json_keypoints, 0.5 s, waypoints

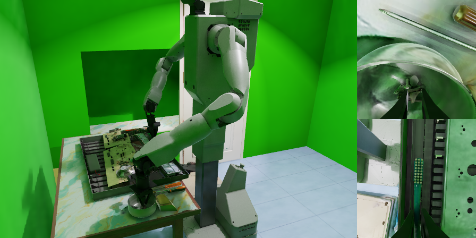R 317 -179 49, -5 37 -93, 99 12 0, 10. L 542 448 29, 1 0 -100, -94 -34 -1, 16. Base. Camera 743 1428 791, -33 -88 -34, -94 35 0
{"right": {"points": [322.6, -224.4, 160.4, 302.1, -181.3, 49.3, 332.0, -177.6, 49.3]}, "left": {"points": [540.9, 448.0, 149.4, 524.7, 442.0, 29.3, 558.7, 454.1, 29.5]}, "base": [0.0, 0.0, 0.000]}

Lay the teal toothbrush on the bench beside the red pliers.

{"right": {"points": [344.5, -251.6, 228.4, 338.6, -204.6, 117.5, 361.6, -206.8, 117.8]}, "left": {"points": [539.7, 434.2, 168.6, 521.6, 426.9, 48.7, 557.4, 439.0, 48.5]}}
